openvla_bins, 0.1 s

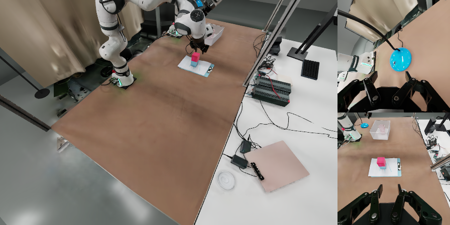R 238 -468 1031, 26 10 96, 87 40 -28, 52. L 421 -1311 1852, -72 45 52, 50 -19 85, 88. Camera 898, -1 -57 -82

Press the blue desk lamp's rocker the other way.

done
